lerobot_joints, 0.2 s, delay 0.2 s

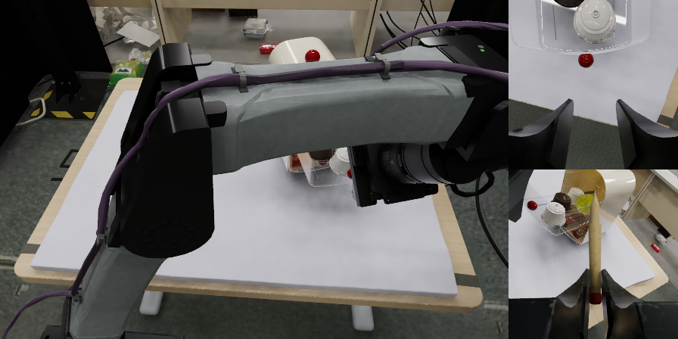R joints -20 55 15 43 -79 -21, 257 -227 196, 51 86 1, 79 -47 39, 11. L joints -71 121 116 -82 -40 -86, 212 -59 158, 63 16 -76, 27 -96 1, 46. Camera -116 73 557, 66 7 -75, 8 -100 -3
{"right_j1.pos": -19.8, "right_j2.pos": 54.9, "right_j3.pos": 14.7, "right_j4.pos": 42.8, "right_j5.pos": -79.2, "right_j6.pos": -20.8, "right_grip.pos": 13, "left_j1.pos": -71.2, "left_j2.pos": 120.9, "left_j3.pos": 116.0, "left_j4.pos": -81.6, "left_j5.pos": -40.3, "left_j6.pos": -85.9, "left_grip.pos": 53}

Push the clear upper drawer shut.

{"right_j1.pos": -19.8, "right_j2.pos": 54.9, "right_j3.pos": 14.7, "right_j4.pos": 42.8, "right_j5.pos": -79.2, "right_j6.pos": -20.8, "right_grip.pos": 0, "left_j1.pos": -68.7, "left_j2.pos": 121.9, "left_j3.pos": 108.9, "left_j4.pos": -75.1, "left_j5.pos": -50.7, "left_j6.pos": -86.7, "left_grip.pos": 52}
